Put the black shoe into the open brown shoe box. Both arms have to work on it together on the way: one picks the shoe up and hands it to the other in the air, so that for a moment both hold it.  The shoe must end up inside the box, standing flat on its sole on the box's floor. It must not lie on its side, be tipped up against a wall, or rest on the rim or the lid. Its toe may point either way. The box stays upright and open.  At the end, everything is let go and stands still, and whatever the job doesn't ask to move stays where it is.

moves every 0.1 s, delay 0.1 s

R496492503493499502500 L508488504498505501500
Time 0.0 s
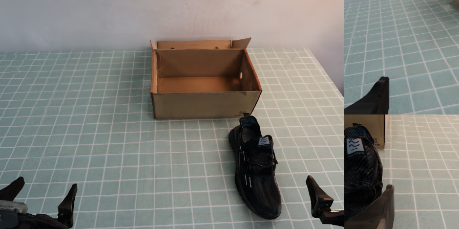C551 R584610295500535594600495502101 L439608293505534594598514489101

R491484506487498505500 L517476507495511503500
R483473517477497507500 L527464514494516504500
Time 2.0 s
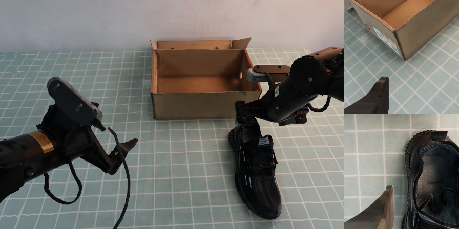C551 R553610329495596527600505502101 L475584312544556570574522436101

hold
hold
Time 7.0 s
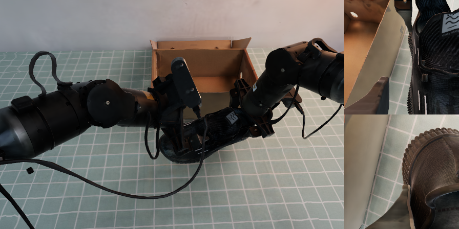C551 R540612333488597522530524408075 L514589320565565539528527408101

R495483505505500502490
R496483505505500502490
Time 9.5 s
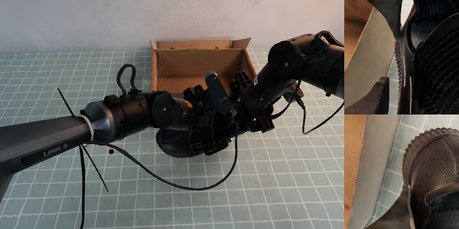C551 R539608335487596526530529409075 L529604327564567537529524407101

L503496501502499499460
L503497501502499499460
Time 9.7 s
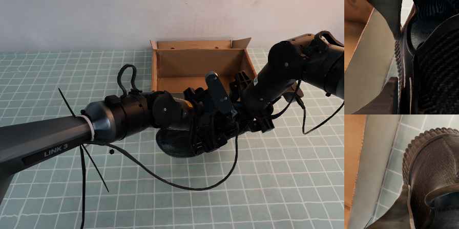C551 R539608335487596526530529409075 L529604327564567538530524408084

L503497500502500500460
L503497500502500500460
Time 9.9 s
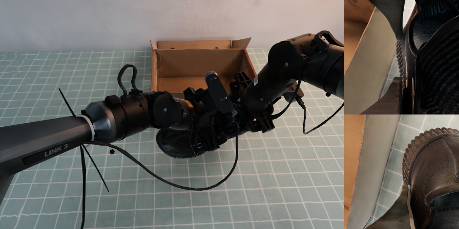C551 R539608335487596526531529409075 L529604328564567538530524408081

L503497500501500500460
L502497500
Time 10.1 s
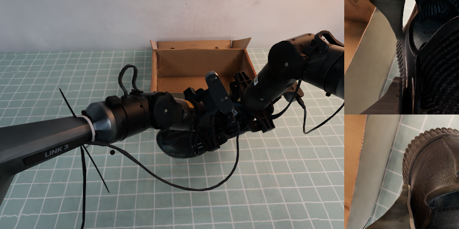C551 R539608335487596526531529409075 L529604328563567539531524408081

L502497500
L502498500
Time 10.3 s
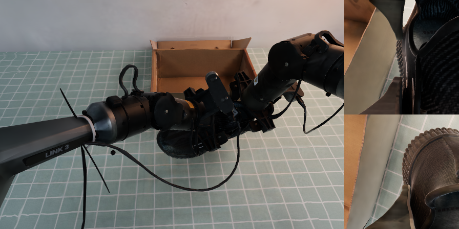C551 R539608335488596526532529410075 L529604328563567539531524408081

L502498500
L501498500
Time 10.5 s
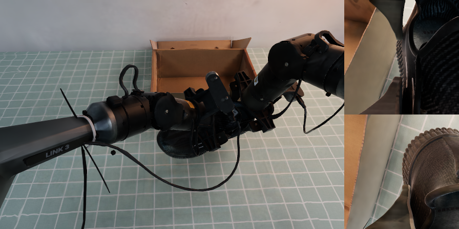C551 R539608335488596526532529410075 L529604328563567539531524408081

L501498500
L501498500
L501498500
L501498500
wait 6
R500500499500500501527
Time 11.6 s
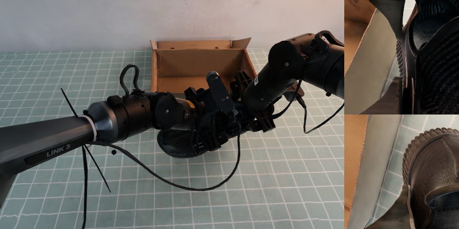C551 R539607335488596526531529410075 L530604328563567539531524408081

R500499499500500501527
R501490497500500500523
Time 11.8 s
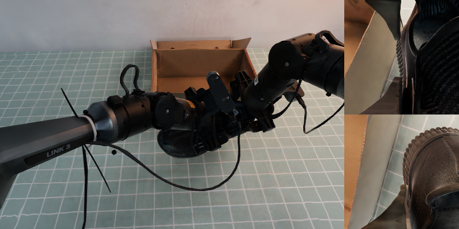C551 R538607335486595527527529408096 L531603327564567538529525408081

R505481494500496498500 L496501503
R513463487502493496500 L494502504
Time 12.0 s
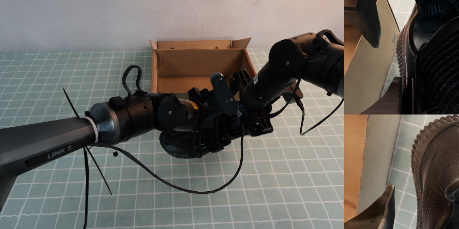C551 R538605335485595527525530408101 L531603327564567538529525408081

R519450480504490495500 L495502503
R532452471511482492500 L499494506499498497490
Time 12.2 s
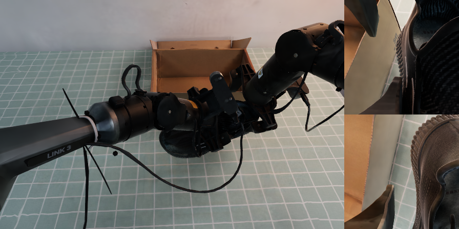C551 R538599334484595529525532409101 L531603327564567538529525408081

R543461465516476489500 L504486508499498495490
R548477463520472486500 L510471518499499490490
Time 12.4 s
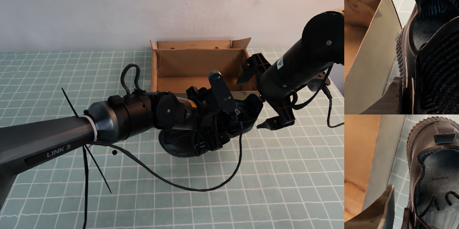C551 R544588327482592535534539414101 L531602328565566539531525408081

R548488465522472483500 L514461526499499487490
R545498466524473480500 L511460543498499485490
